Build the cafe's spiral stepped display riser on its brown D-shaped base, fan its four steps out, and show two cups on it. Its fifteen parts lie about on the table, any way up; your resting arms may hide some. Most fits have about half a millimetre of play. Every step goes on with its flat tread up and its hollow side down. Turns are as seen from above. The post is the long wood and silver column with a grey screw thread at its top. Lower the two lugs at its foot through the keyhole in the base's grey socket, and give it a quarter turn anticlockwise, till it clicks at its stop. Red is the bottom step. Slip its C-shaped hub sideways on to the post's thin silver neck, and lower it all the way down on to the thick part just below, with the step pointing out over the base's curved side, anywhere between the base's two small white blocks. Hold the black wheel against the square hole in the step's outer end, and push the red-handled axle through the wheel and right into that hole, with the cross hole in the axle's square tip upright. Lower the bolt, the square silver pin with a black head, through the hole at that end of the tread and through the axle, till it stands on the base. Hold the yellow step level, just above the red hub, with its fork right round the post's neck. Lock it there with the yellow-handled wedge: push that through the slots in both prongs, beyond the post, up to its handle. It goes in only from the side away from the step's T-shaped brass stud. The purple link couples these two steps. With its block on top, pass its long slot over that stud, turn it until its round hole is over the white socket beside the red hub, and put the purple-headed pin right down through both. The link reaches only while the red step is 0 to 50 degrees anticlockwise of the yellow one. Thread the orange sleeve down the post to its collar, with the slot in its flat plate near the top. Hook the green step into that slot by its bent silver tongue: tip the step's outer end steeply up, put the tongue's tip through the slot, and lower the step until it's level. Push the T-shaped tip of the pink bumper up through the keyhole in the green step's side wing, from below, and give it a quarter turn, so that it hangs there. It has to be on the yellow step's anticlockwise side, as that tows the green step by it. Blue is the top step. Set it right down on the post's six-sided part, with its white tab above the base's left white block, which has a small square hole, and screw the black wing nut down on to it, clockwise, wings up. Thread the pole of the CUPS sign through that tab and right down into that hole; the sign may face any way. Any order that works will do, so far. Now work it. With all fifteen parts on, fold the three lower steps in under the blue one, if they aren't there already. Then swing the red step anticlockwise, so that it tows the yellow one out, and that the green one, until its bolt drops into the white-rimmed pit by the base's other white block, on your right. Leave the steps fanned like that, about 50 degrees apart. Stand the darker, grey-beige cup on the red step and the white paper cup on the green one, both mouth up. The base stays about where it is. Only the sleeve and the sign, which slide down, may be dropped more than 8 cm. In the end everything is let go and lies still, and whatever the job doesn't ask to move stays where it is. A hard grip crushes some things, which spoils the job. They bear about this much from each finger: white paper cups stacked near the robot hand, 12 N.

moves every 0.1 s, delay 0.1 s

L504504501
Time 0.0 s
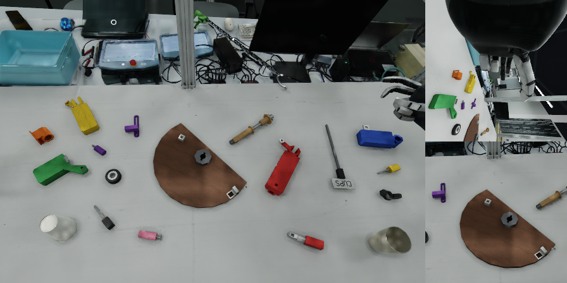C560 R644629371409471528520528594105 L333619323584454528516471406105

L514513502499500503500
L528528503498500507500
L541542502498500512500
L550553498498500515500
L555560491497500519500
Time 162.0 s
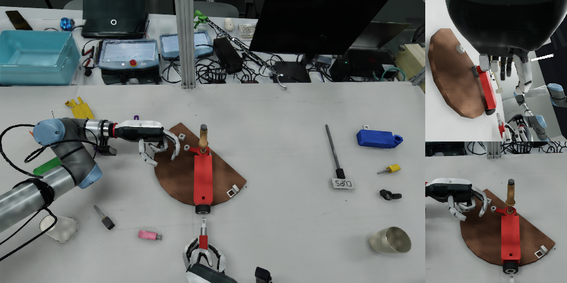C560 R505699272498568573400501496026 L471675335551463422415493447060

R500506502
R500504502
R499504502
R499504502
R499504502
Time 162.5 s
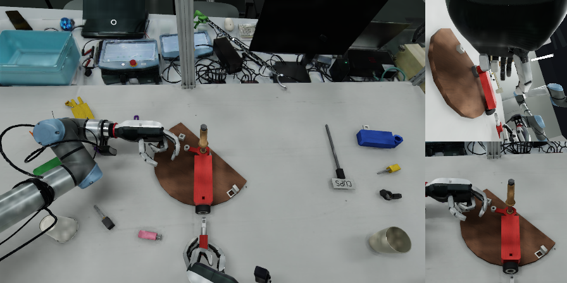C560 R505701272498568573400501496026 L471675335551463422415493447060

R500503502
R500503502
R500503502
R500503502
R499502502
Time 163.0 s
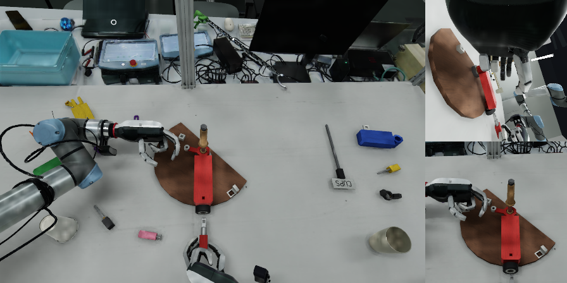C560 R505703273498568573400501496026 L471675335551463422415493447060

R499502502
R499502502
R500503502
R500503502
R500503502
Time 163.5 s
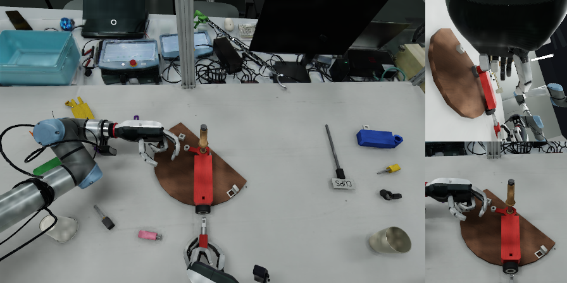C560 R505704273498568573400501496026 L471675335551463422415493447060

R500502502
R499502502
R499501502
hold
hold
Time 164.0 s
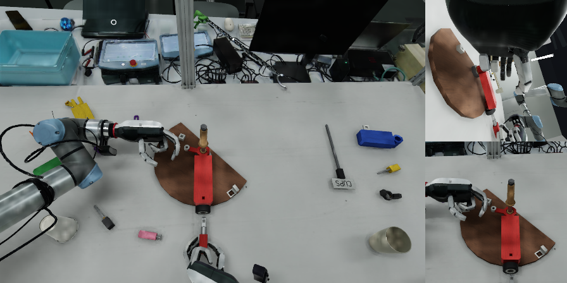C560 R505705274498568573400501496026 L471675335551463422415493447060

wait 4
R500501501
R500501502
R500501502
R500501502501499500490
R500501502
R500501503
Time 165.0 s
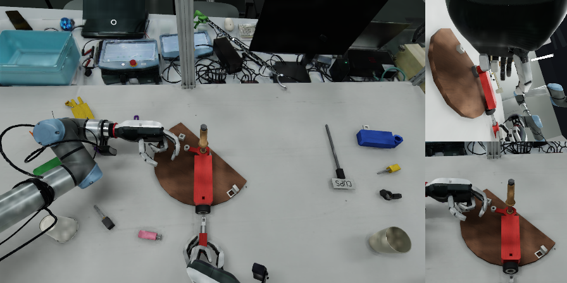C560 R505705274497568573400501496026 L471675335551463422415493447060

R501501503500499499490
R501501503
R500500502
R500500502501499500490
R500500503
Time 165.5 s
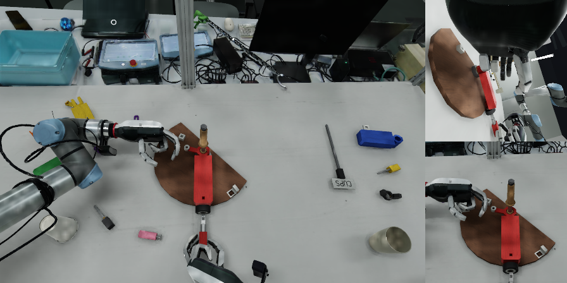C560 R505706276497568574400501495026 L471675335551463422415493447060

R500500503
R501501503
R501501502
R500501502
R500500502
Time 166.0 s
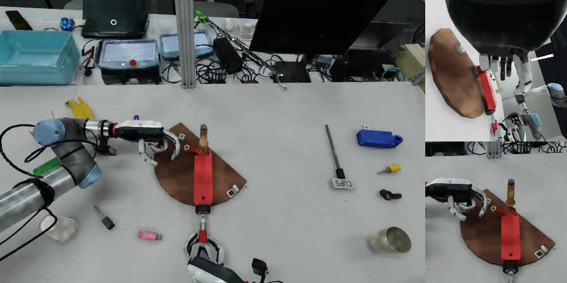C560 R505706277496567574400501494026 L471675335551463422415493447060

R500500503
R500500503
R500500503
R500500503
R501500502
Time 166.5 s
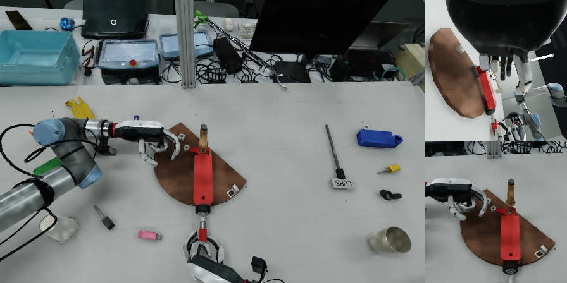C560 R505706278496567574400501494026 L471675335551463422415493447060

R501500502
R501500502
R501500503
R501501503
R500501503
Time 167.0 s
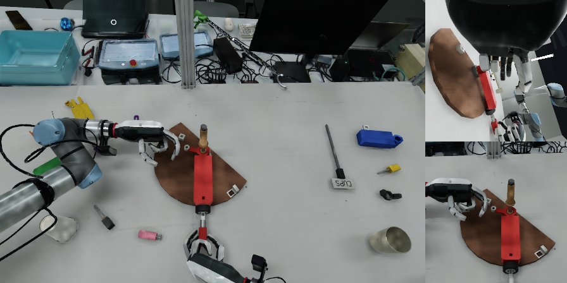C560 R505706279496567574400501494026 L471675335551463422415493447060

R500501503
R500500502
R501500502
R501500502
R501500503
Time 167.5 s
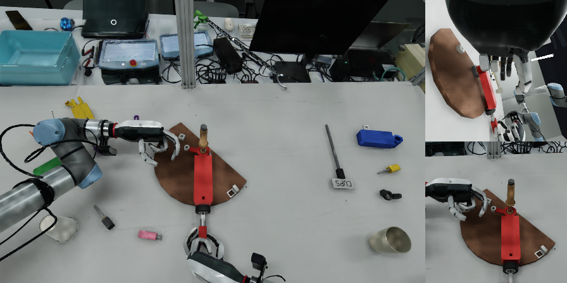C560 R505706280496567574400501494026 L471675335551463422415493447060

R501500503
R501500503
R500500503
R500500502
hold
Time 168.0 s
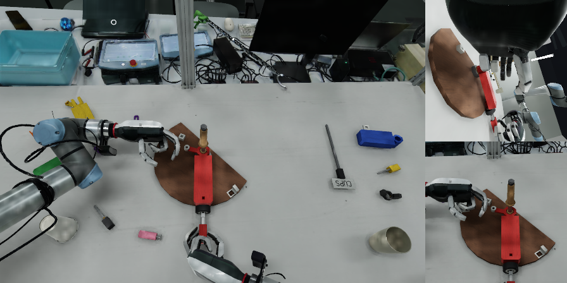C560 R505706281496567574400501494026 L471675335551463422415493447060

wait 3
R501500501500499501490
R501500502
R501500503
R500500503
R500500502
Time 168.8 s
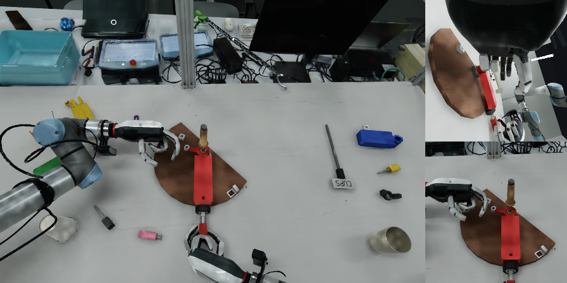C560 R505706282495567574400500493026 L471675335551463422415493447060

R500500502
R500500502
R500500503
R500501503
R500501502
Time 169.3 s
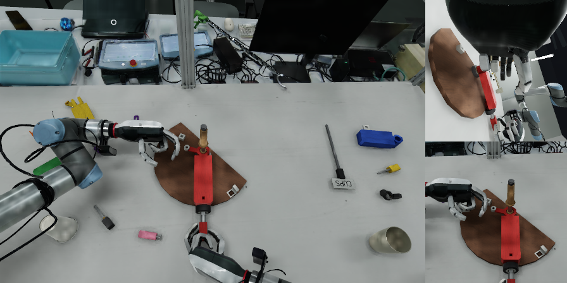C560 R505705283495567574400500493026 L471675335551463422415493447060

R499500502
R499499502
R499499503
R500500503
R500500503
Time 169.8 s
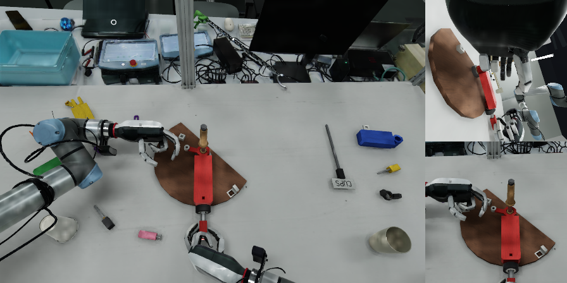C560 R505705284495567574400500493026 L471675335551463422415493447060

R500501502
R500500502
R499500503
R499500503
R499500503
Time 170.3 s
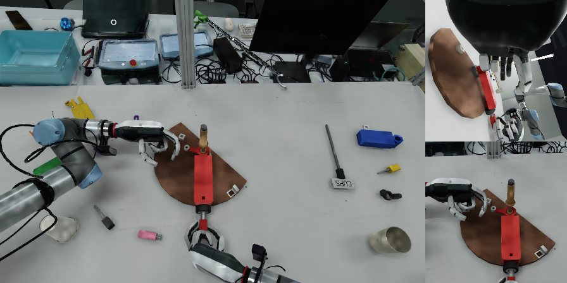C560 R505705285495567574400500493026 L471675335551463422415493447060

R500500503
R500500503
R500500503
R500500502
R500500503
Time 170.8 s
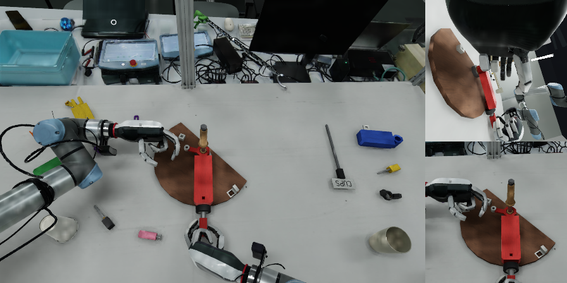C560 R505705287495567574400500493026 L471675335551463422415493447060

R500500503
R500500503
R499500503
R499501502
R499500503
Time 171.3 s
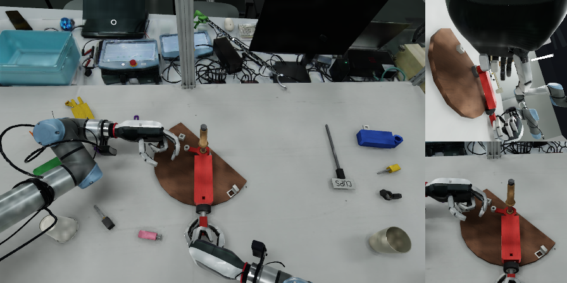C560 R505705288495567574400500493026 L471675335551463422415493447060

R500500503
R500500503
R500500503
R499500503
R499500503
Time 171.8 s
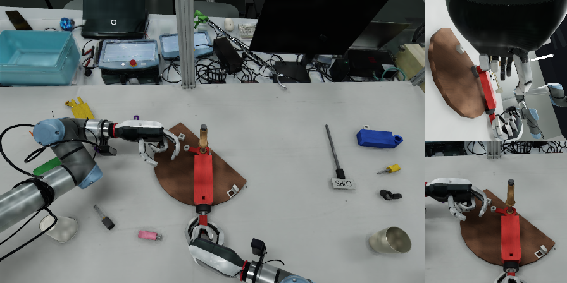C560 R505705289495567574400500493026 L471675335551463422415493447060

R499500502
R500500502
R500500503
R500500503
R500500503
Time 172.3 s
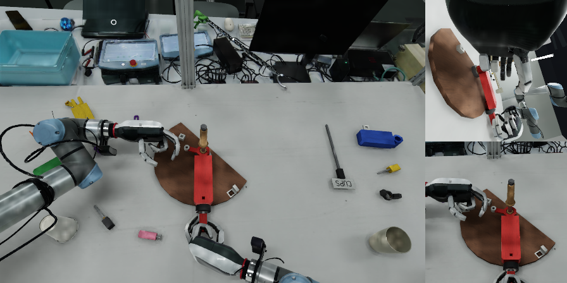C560 R505705290495567574400500493026 L471675335551463422415493447060

R500500503
R500500503
R500500503
hold
hold
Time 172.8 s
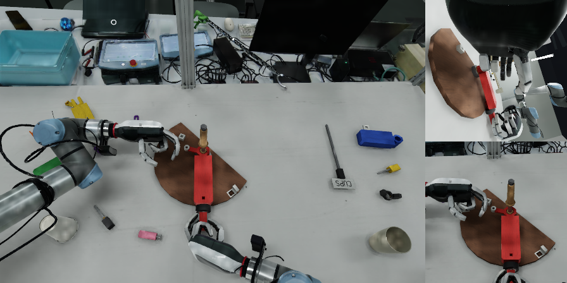C560 R505705291495567574400500493026 L471675335551463422415493447060

hold
hold
R500500501501500500514
R500500501501500500510
R500500501501500500509
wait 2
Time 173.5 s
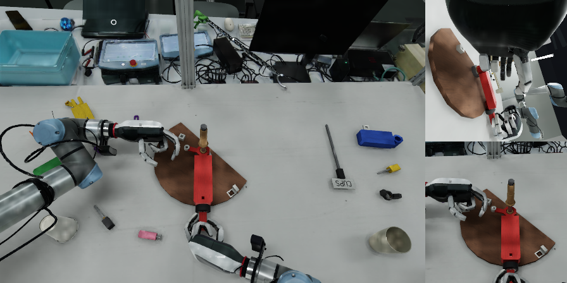C560 R505705291495567574400500492026 L471675335551463422415493447060

hold
R501499499500501500514
R501498498500501500514
R501486497500500500509
R499475498500500500505
R500467498
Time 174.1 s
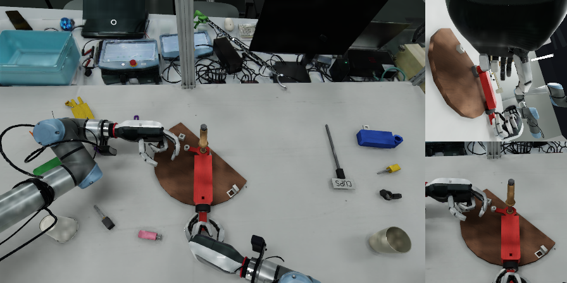C560 R505703291495566575400500493034 L471675335551463422415493447060

R500468500
R500467499
R500468499
R500479500
R500491500
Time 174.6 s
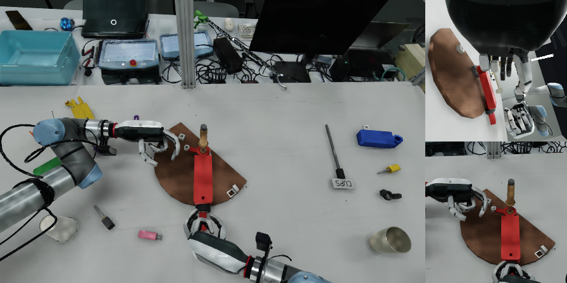C560 R505688291495566575400501493035 L471675335551463422415493447060

hold
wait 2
L500487490506497504500
L500474481512494508500
L499463473517492511493
L498465475517492511493
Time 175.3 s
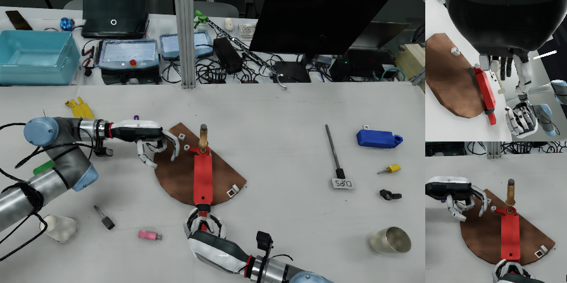C560 R505687291495566575400501493035 L472669331556473422418493443060

L499464474517493511494
L499464474517492511500
L498463474517492511500
L498464474517492511500
L500465472516493511493
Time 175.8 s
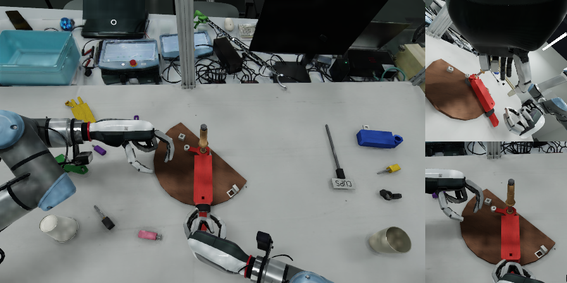C560 R505687291495566575400501493035 L471652319568505427427496432053

L501465472516492511493
L501464472516492511500
L500464473517492512500
L501464473517493512500
L501464472517493511500
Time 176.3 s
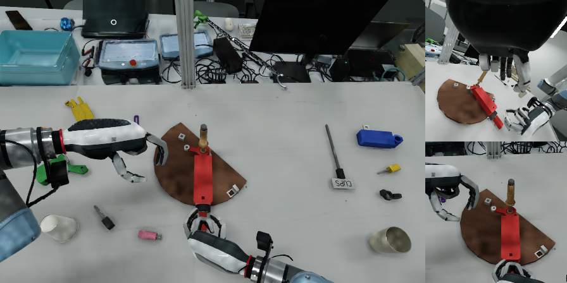C560 R505687291495566575400501493035 L471636307573535441436502423045

L501464472516493511500
L501463472517493511500
L502476483511495507500
L501489492505498503500
hold
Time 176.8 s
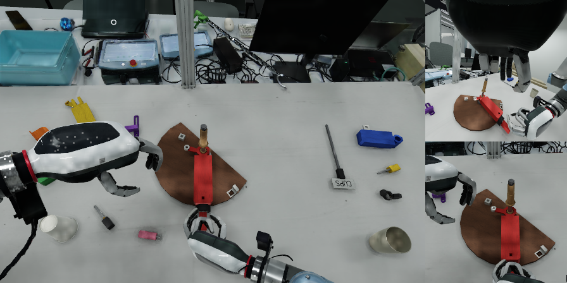C560 R505687291495566575400501493035 L471622297571557459443512419045

hold
hold
L499507501501500501500
L494526504503499505500
L487554507507499510500
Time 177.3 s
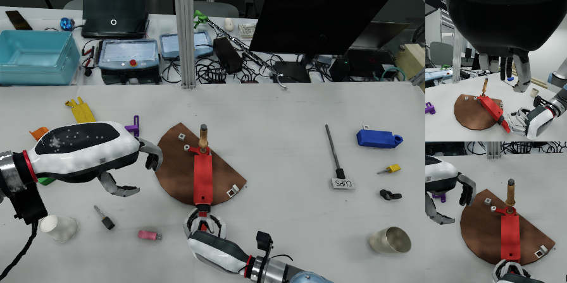C560 R505687291495566575400501493035 L471623297570558459443511419045

L477580506511499517500
L466598502514499522500
L454608496516500526500
L442610490516502528500
L433603484516504530500
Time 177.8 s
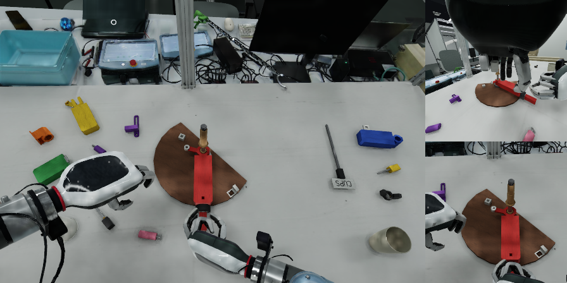C560 R505687291495566575400501493035 L457662299549583474441510420045

L430590480515505529500
L434572479514505527500
L445552482511505521500
L464530487507503514500
L484513494503502506500
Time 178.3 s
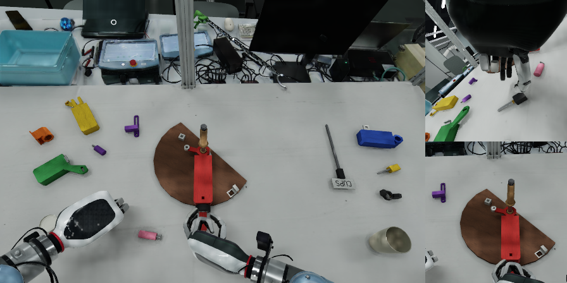C560 R505687291495566575400501493035 L428695291511599492433501425045

L497504498
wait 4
L500501499
L500502499
L500503499
L500503499
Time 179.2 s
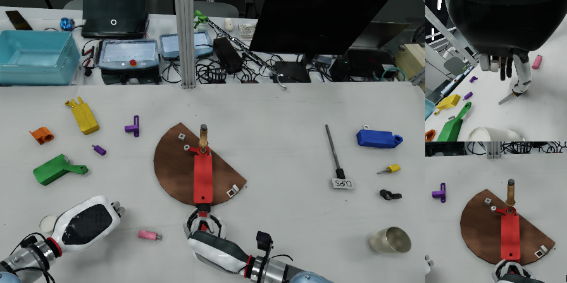C560 R505687291495566575400501493035 L426698290508599493433500426045

L501503499
L501503499
L501503499
L501503498
L501503498
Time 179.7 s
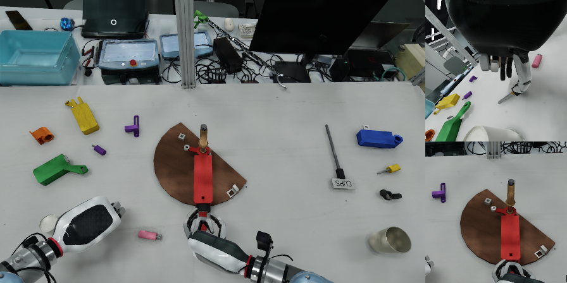C560 R505687291495566575400501493035 L426699290507599493433500426045

L501504498
L501503499
L501503499
L501502499
L501503499
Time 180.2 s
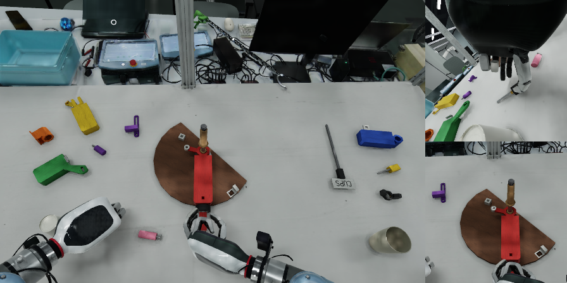C560 R505687291495566575400501493035 L426700290507599493433500426045

L501503498
L501503498
L501503498
L501503499
L501503499
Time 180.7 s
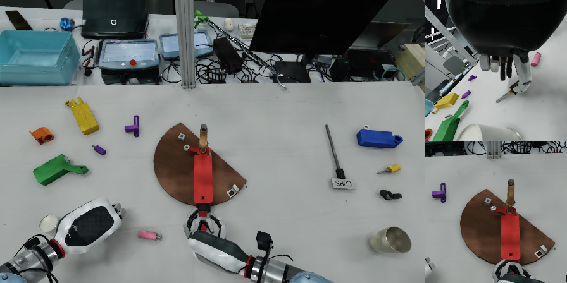C560 R505687291495566575400501493035 L426701290508599493433500426045

L501503499
L501503498
L501503498
L501503498
L501503499
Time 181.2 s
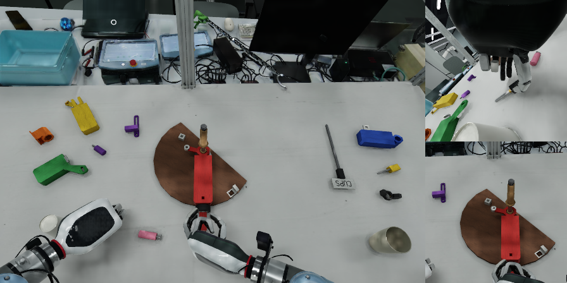C560 R505687291495566575400501493035 L426703290508599493433500426045

L501503499
L501503499
L502503499
L502503499
L502503498
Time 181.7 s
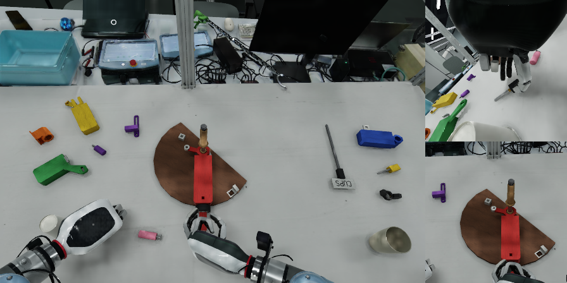C560 R505687291495566575400501493035 L426704290507599493433500426045

L501503498
L501503498
L501503499
L501502499
L501502499
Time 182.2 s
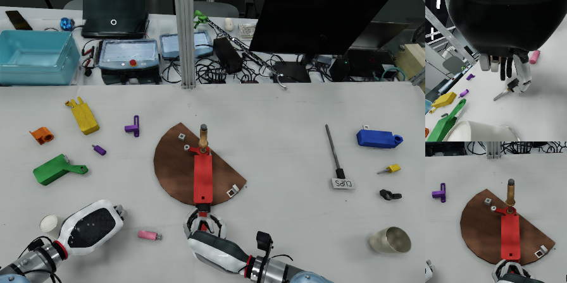C560 R505687291495566575400501493035 L426705289507599493433500426045

L501503499
L501504498
L501504498
L501503498
L501503499
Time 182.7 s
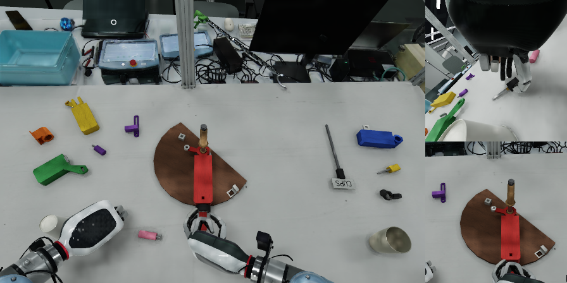C560 R505687291495566575400501493035 L426706289508599493433500426045

L501503499
L501503499
L502503498
L502502498
L502502498500500499488
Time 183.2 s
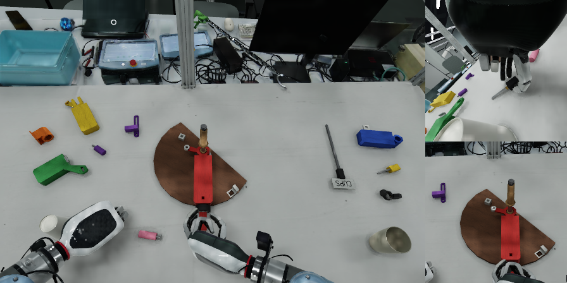C560 R505687291495566575400501493035 L426707289507599493433500426045

L501502499500500499488
L501503499499500500495
L501503499
L501503499
L500502500
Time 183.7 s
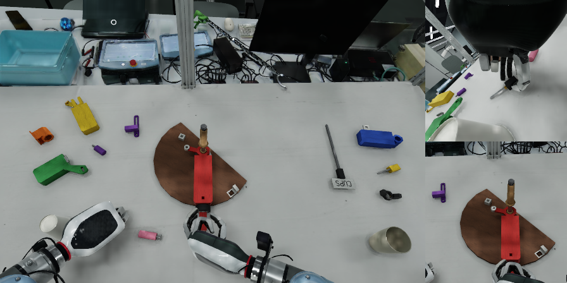C560 R505687291495566575400501493035 L427708289507599492432499426032

hold
hold
hold
hold
L500500500500500500471
L500500500500500500471
